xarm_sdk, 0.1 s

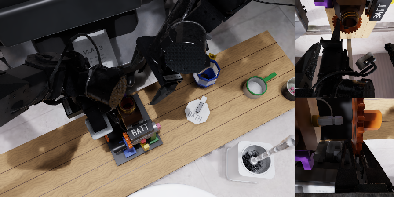R 197 -44 277, 16 1 -99, 12 -99 1, 6. L 208 76 388, 10 -50 -86, 99 11 6, 87. Camera 427 4 912, -33 12 -94, 34 94 0
right.set_servo_cartesian([196.9, -44.2, 277.1, 179.7, -9.3, 6.7])
right.set_gripper_position(46)
left.set_servo_cartesian([208.0, 75.9, 388.3, 176.3, 30.3, 94.5])
left.set_gripper_position(731)

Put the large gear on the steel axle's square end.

right.set_servo_cartesian([197.3, -37.6, 278.5, 179.9, -9.9, 6.4])
right.set_gripper_position(0)
left.set_servo_cartesian([207.9, 76.2, 388.2, 176.3, 30.3, 94.5])
left.set_gripper_position(723)
